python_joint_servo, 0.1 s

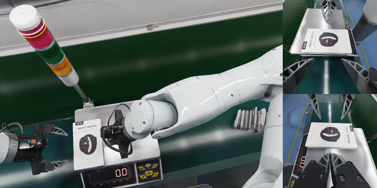R joints 1 -55 -18 -129 85 40 -9, 249 90 134, 5 56 -83, 100 -3 3, 0. L joints -19 12 33 -120 -27 7 -68, 254 248 130, 0 -58 -82, -100 4 -3, 79. Camera 106 11 782, 41 -8 -91, -20 -98 0
right.servo_j([0.015, -0.961, -0.317, -2.250, 1.479, 0.704, -0.162])
right.gripper.move(0.000)
left.servo_j([-0.328, 0.209, 0.578, -2.099, -0.464, 0.116, -1.195])
left.gripper.move(0.079)

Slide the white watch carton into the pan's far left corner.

pass
